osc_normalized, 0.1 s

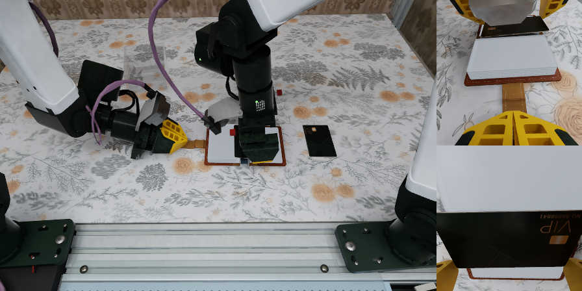R 204 -104 30, -3 -15 -99, 100 -2 -2, 85. L 216 53 13, -3 -93 -37, -100 5 -4, 0. Camera -161 -33 457, 63 2 -77, 0 -100 -2

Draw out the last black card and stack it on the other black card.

[0.000, 0.000, 0.000, 0.000, 0.000, 0.000, -0.74, 0.000, -0.003, 0.000, 0.000, 0.000, 0.000, 1.00]
